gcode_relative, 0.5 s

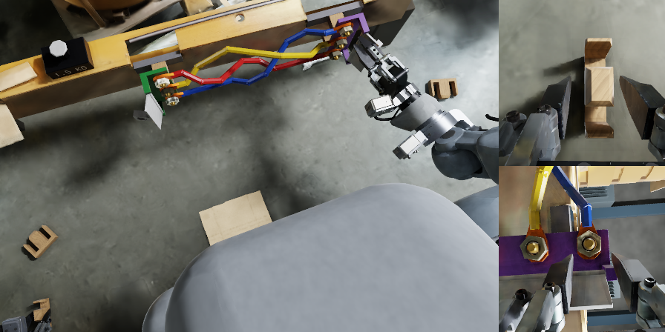R 400 -333 344, 95 30 1, -1 -1 100, 36. L 127 575 32, 50 -9 -86, -18 -98 0, 42. Camera 101 23 1206, 16 -6 -98, -35 -94 0

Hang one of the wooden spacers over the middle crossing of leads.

T1 G91 G1 X-6.0 Y-1.9 Z0.2
T2 G91 G1 X-0.4 Y0.0 Z0.0 A0.0 B0.0 C0.0 S41.8
